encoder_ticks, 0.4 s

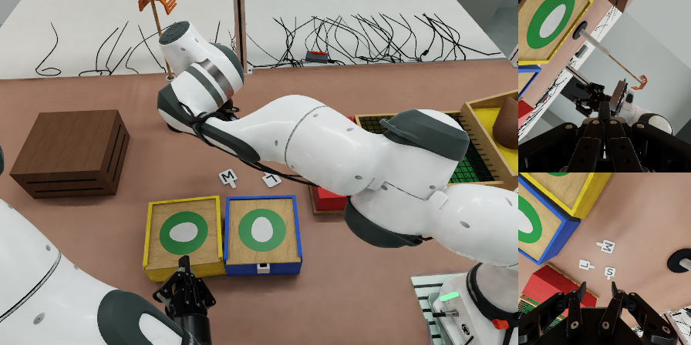R joints -92 -64 116 -60 37 94 -94, 460 35 189, 14 -27 -95, 75 66 -8, 58. L joints -72 21 -47 -132 62 67 72, 62 139 246, 98 14 -11, 0 63 77, 0. Camera -195 7 869, 60 -4 -80, -7 -100 0
1005,1319,3368,1361,2467,3119,977,58,1225,2284,1518,547,2750,2811,2863,0

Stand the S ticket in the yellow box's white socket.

912,1080,3324,1564,2385,3118,1157,58,1301,2035,1518,447,2649,3029,2449,0
